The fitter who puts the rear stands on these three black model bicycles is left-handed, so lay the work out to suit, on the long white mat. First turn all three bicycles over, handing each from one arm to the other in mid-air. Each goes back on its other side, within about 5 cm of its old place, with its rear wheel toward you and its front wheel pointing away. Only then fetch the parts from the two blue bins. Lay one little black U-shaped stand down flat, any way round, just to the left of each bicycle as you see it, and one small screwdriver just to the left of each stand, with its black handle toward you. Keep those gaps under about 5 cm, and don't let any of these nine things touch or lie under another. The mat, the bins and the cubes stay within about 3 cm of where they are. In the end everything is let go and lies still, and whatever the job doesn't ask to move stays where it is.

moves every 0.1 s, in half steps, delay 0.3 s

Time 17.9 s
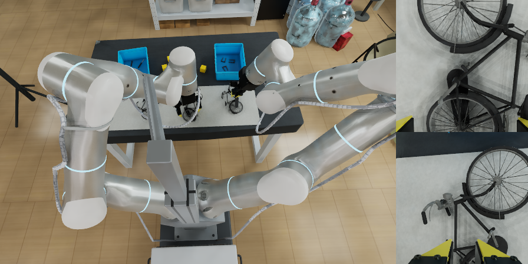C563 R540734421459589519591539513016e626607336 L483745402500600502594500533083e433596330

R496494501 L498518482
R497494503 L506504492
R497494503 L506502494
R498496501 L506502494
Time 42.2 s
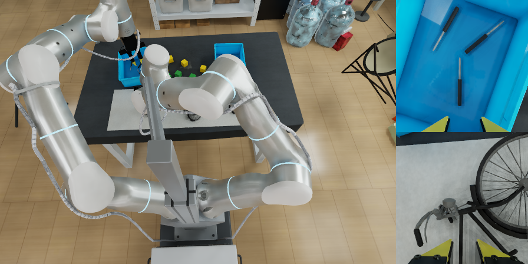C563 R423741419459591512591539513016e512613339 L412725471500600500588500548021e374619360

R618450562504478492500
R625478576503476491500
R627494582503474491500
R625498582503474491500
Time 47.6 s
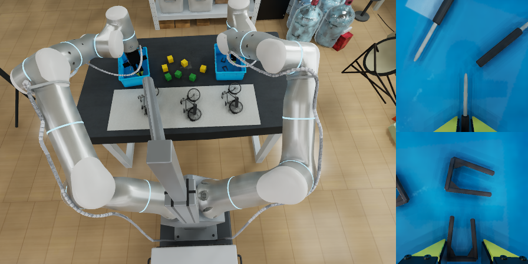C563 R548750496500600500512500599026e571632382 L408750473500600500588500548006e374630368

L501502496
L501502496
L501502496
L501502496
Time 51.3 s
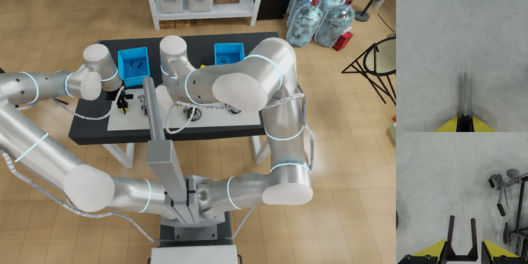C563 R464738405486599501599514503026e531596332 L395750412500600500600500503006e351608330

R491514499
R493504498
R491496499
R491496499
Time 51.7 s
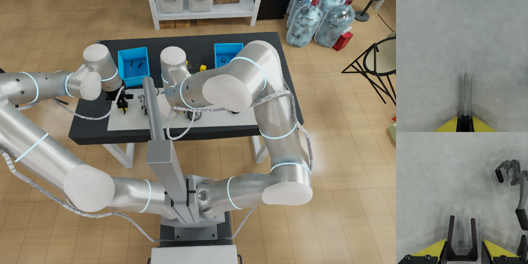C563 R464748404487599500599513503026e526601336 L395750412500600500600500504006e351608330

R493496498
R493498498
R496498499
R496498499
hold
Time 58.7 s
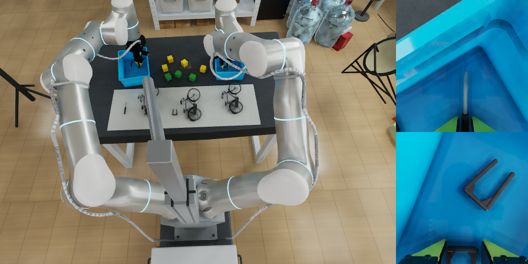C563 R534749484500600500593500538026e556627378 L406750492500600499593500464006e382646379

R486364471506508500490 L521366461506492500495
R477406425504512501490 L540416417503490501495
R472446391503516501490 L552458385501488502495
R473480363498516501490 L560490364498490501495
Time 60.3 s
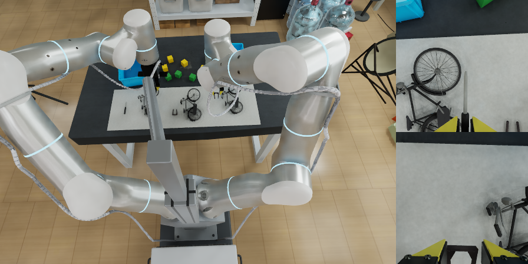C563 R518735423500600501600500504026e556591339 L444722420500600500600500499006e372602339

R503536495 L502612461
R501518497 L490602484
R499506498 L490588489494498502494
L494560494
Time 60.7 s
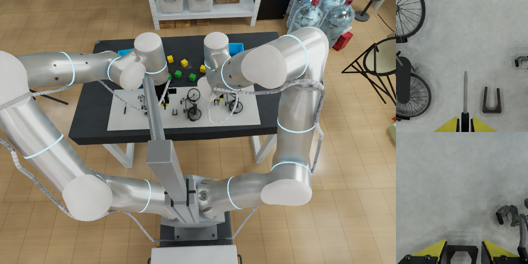C563 R519747422501600500600499503026e550596345 L453734405501600502600499503006e374601339

L492542496
L494520500
L494508500
L495502504
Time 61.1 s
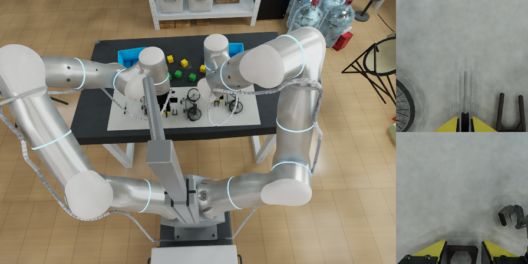C563 R519749422501600500600499503026e549596346 L453748404501600500600499503006e377606347

L495500504
L495500504
L495500504
L495500504
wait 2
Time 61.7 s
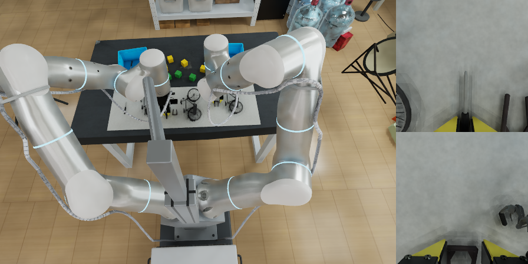C563 R519749421501600500600499503026e549596346 L452750403500600500600500503006e378607349

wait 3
R500500500500500500514 L500500500501500502514
R500500500500500500509 L500500500500500500508
R500500500500500500507 L502500499500502500505
hold
hold
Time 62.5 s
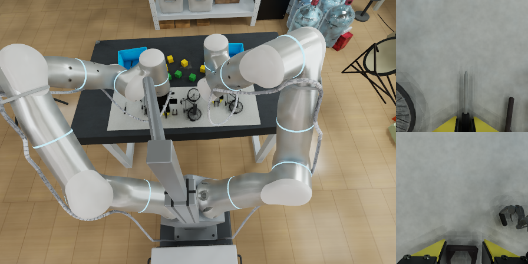C563 R519749422501600500600499503027e549596346 L452750404500600500600500504008e378606349

hold
R500482500 L504480499
R500462500 L502460499
R497416505 L505414503
R499382509 L508380504
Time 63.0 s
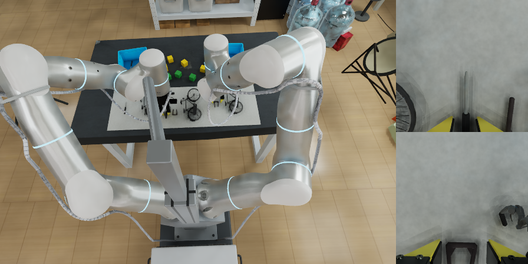C563 R519749421501600500600499503035e550596345 L451750404499600500600501503014e377606348

R499378553506506504500 L494372538505502496500
R505392589506510504500 L473382570505502496500
R518436623505516503500 L445426601
R523470642505520503500 L433462620506498498500
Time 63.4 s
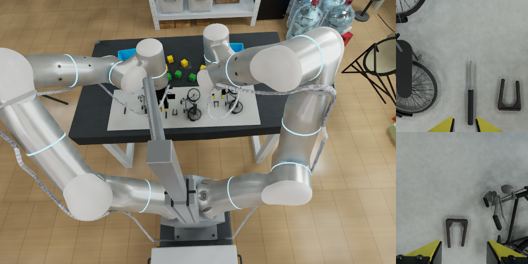C563 R520734421502600498600498503035e555591340 L450735403498600498600502502014e374602340

R530498646502520499500 L422490619504498499507
R530506646500520500500 L418502619502498499507
R526506645501520502500 L413506618
R525506648503520501500 L414508620500498500500
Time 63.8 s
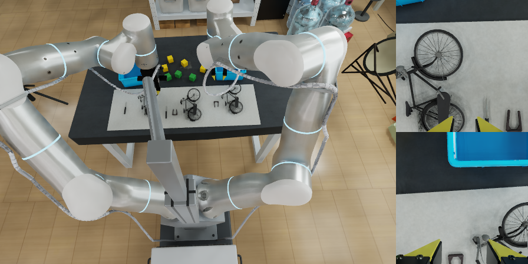C563 R522723442501600500600499494035e557594345 L440723421500600500600500500015e370601337

R526506647503520501500 L414508620
R524506646503518501500 L414508620
R523506636504518501500 L416506619501498502500
R519506626504516501500 L416506621
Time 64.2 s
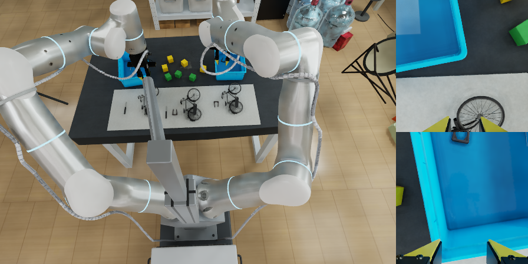C563 R527723468501600499598499481035e554608362 L425723443500600500600500498020e370607345

R513506588502510499500 L419506622503498501500
R507504565503508501500 L419506622502500499500
R503502533 L428504613
R501500515 L436504606
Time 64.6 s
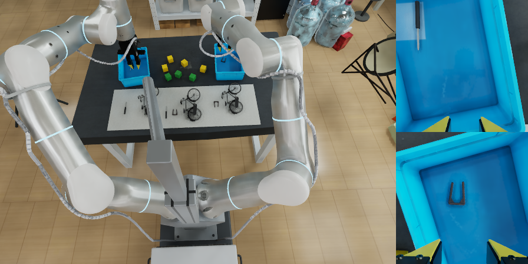C563 R532724491501600499595499470035e552625376 L409724464500600500600500497020e372616356

L457502578
L472502556
L491500528
L501498515
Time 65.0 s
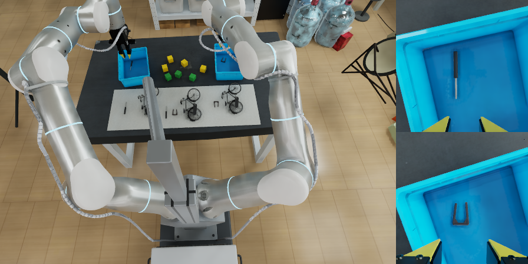C563 R532724497500600500595500468035e552632380 L395725484500600499600500496020e375627367

L506498504
L507498502
L506500500
L506500500
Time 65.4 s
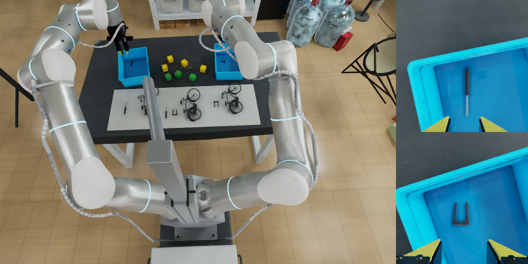C563 R532724497500600500595500468035e552632380 L391725489499600500600501497020e376632371

L504500501
hold
hold
hold
hold
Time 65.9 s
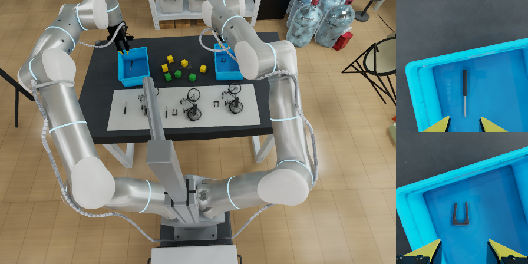C563 R532724497500600500595500468035e552632380 L392725489500600500600500497020e376633371

R500520500 L499518504
R500538500 L501536508
R501576496 L500574513
R502602493 L499600517
R504602488 L499600509
R507590489 L500588500
R507558496 L500556500
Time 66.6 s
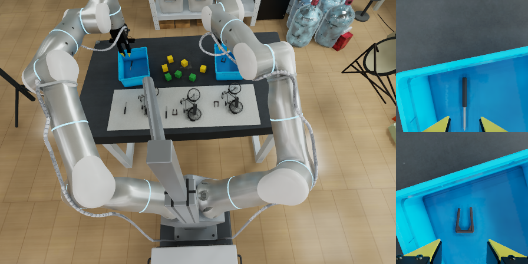C563 R531732498499600501595501468035e551635382 L392733492500600501600500497020e376636373

R506538498 L499538498
R504520501 L500522500
R503512501 L500514500
R503506501 L500506500
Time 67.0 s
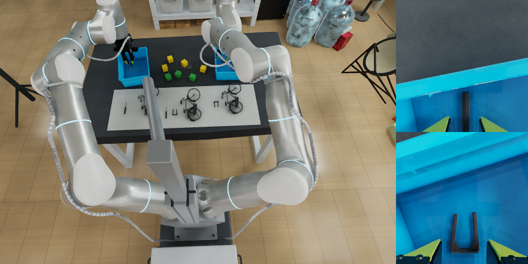C563 R532747497500600500595500467035e550640384 L392748492500600500600500497020e376644377

R503502501
R503500501502500499465 L498500501501500502479
R503500501502500499465 L498500501501500502479
R504500499499500498474 L500500500500500500491
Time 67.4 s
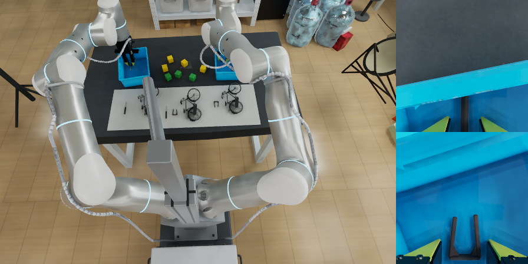C563 R532750497500600500595500467035e550641384 L392750492500600500600500497020e376645377

R504500499499500498474 L500500500500500500495
R503500501500500500474 L500500500500500500495
L500500500500500500495
hold
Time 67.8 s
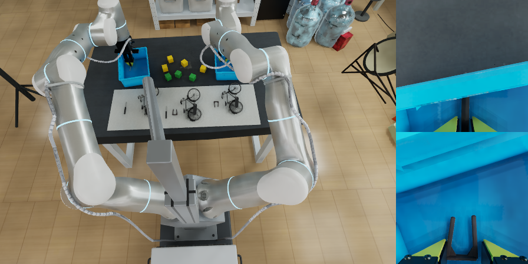C563 R532750497500600500595500467026e550641384 L392750492500600500600500497006e376645377

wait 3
R500480500 L500480500
R500462500 L500460500
R499416503 L499416503
R496376506 L497382505
R504358488506496504490 L515366499504512501495
R517362463506492506490 L532368489504526501495
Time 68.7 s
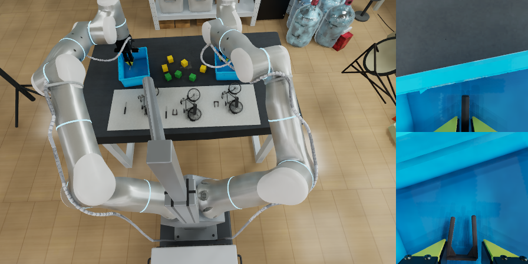C563 R533747495501600498594499467026e550639383 L393746491500600499600500497006e377643376

R540398419503486508490 L564412464503548501495
R551428394501484510490 L588452447502562499495
R560452372499484511490 L605484429499568498495
R563460367499484511490 L606496426497570499495
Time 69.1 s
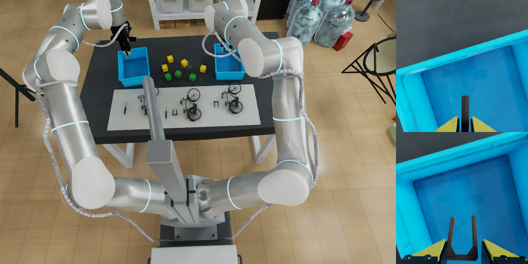C563 R535724491498600501596502472026e556624375 L397724489499600500598501482006e378633372

R562464365499484511490 L604498427498570501495
R559464368499482511490 L605498431500568500495
R559464368498482513490e629444393 L607498428499570498495
R556464371500484513490e641462391 L605498429497570499495
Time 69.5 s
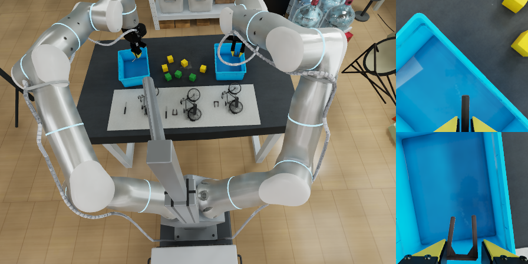C563 R547715470492600502598509484026e571603358 L415721478499600500578501438006e379623365

R551466383500486513490 L603498429497568499495
R541470391500486513490 L605498431500568500495
R529478423499488511490 L605498429500570500495
R516484446501492508490 L605498429499570498495
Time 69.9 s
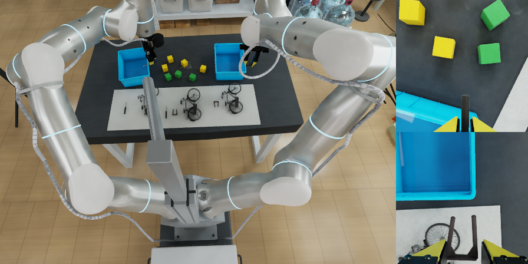C563 R559709447486599500599514497026e593593339 L434721465499600500538500407006e380617361

R506490475 L605498429499570498495
R496494489 L603498429500568500495
R497496497 L605498429500568500495
R497494499 L607498430499570498495
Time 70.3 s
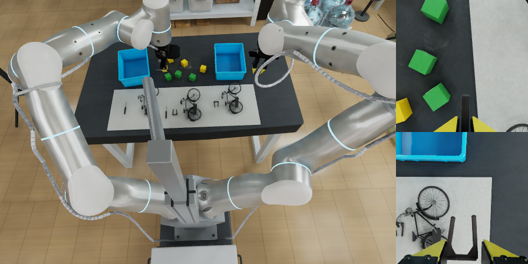C563 R565706433481598499598519503026e611593327 L454721452500600500488500401006e382615359

R498496501 L605500429497570499495
L603502429500570500495
L605502431500570500495
L607502428500570500495
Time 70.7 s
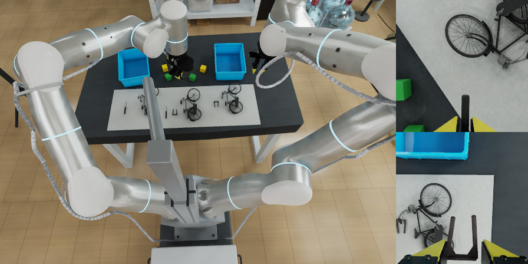C563 R565705432480598500598520504026e613593325 L473721439500600500441500419006e386614360

L605506429500568500495
L603512429498568501495
L589548438497558499495
L576580449499546498495
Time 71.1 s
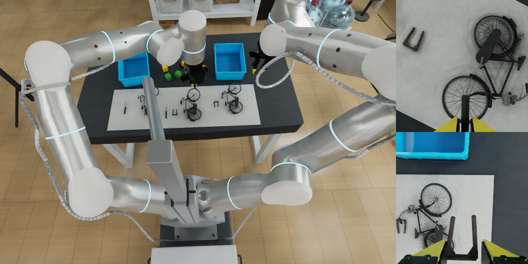C563 R565705432480598500598520504026e613593325 L492721427499600501409500458006e392615362

L535604467498524501495
L510610480496508501495
L496594493
L487584498
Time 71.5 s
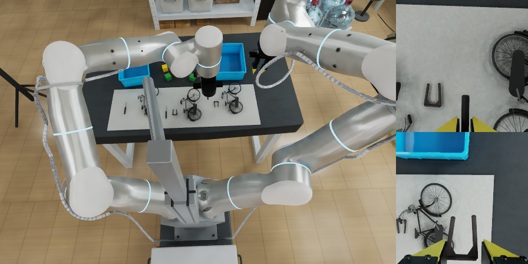C563 R565705432480598500598520504026e613593325 L508731417501600502400501495006e399620367

L489560499
L492542501
L492522503
L493512504
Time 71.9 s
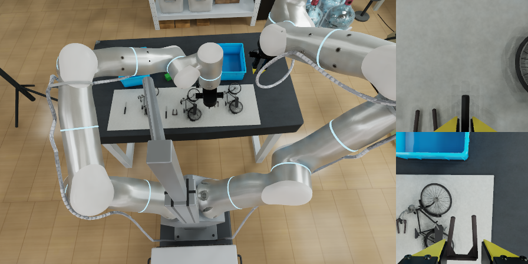C563 R565705432480598500598520504026e613593325 L509746415501600501400501498006e402627372

L494506506
L494506506
L494504506
L491504505
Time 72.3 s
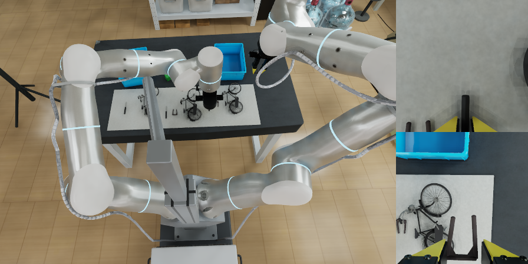C563 R565705432480598500598520504026e613593325 L509750415501600500400501498006e403629373

L493504504
L497502503
hold
hold
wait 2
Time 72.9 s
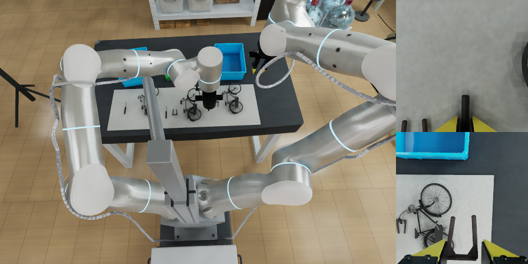C563 R565705432480598500598520504026e613593325 L509750415500600500400500497006e403629373

L500500500501500502514
L500500500501500502509
L499500498500500500505
hold
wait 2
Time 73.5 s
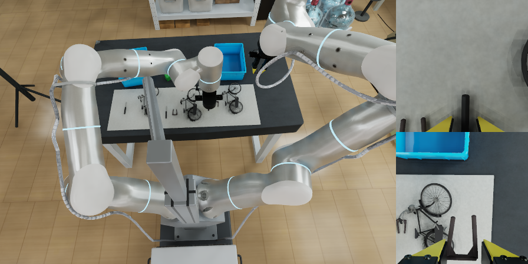C563 R565705432480598500598520504026e613593325 L509750416500600500400500497015e403629373

L500478500
L500456500
R480502496 L504410501
R460504494 L510374499
R418508490499498496490 L481364506503492495500
R387512483 L447374512502484493500
